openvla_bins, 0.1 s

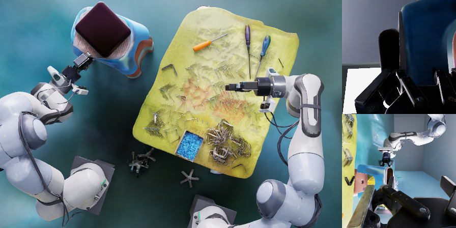R 219 -105 1317, -100 1 0, 0 1 -100, 88. L -338 -272 1477, 71 -71 1, -3 -2 100, 46. Camera 1592, 0 0 -100

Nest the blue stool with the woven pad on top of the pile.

128 128 128 128 128 128 254 130 127 128 128 128 130 18
